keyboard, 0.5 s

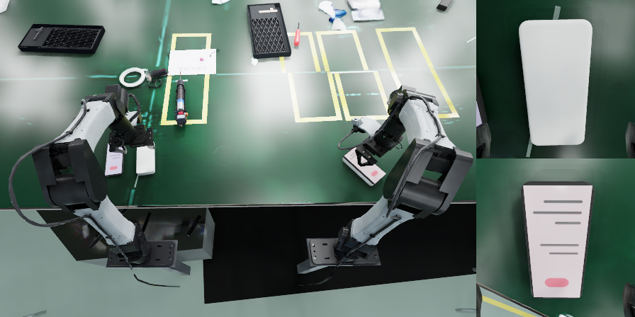R 412 749 400, 0 100 -3, 79 2 61, 98. L -359 765 444, 0 100 5, 99 -1 15, 92. Camera 848, -2 89 46, 100 2 0

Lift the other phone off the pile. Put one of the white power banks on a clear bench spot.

R> a2 f40 L> d1 f39 s2 q1
